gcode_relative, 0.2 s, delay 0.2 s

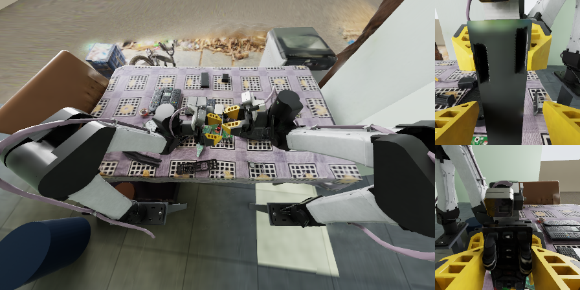R 299 -28 210, 0 100 0, 100 0 -1, 41. L 293 -6 162, -3 -100 0, -100 3 2, 66. Camera 47 -4 555, 42 1 -91, 0 -100 -1

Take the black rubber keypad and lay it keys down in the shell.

T1 G91 G1 X0.0 Y0.0 Z0.0 A0.0 B0.0 C0.0 S36.2
T2 G91 G1 X0.1 Y0.5 Z0.0 A-0.1 B0.0 C-0.2 S65.1
